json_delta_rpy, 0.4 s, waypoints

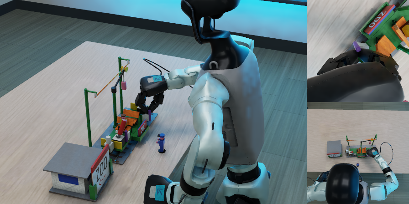R 289 -140 66, 11 14 -98, 67 72 18, 0, tips -9 80 121, -7 86 120, -47 42 56. L 62 184 60, -6 -82 -57, 100 -7 0, 30, tips 11 60 126, 12 98 130, 46 40 54. Camera -291 1056 861, 37 -79 -50, -91 -42 0

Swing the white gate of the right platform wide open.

{"right": {"position": {"x": -4.4, "y": 2.6, "z": -1.3}, "rotation": {"roll": -0.7, "pitch": 1.0, "yaw": -0.3}, "thumb": {"thumb_x": 0.0, "thumb_y": 0.1, "thumb_z": 0.0}, "middle": {"middle_x": 0.0, "middle_y": 0.0, "middle_z": -0.1}}, "left": {"position": {"x": 0.8, "y": 0.4, "z": 0.2}, "rotation": {"roll": -0.3, "pitch": -0.4, "yaw": -0.1}, "grip": 0.38, "thumb": {"thumb_x": -0.2, "thumb_y": 1.0, "thumb_z": -0.1}, "index": {"index_x": -0.3, "index_y": -1.2, "index_z": -0.3}, "middle": {"middle_x": 0.0, "middle_y": 0.0, "middle_z": -0.1}}}
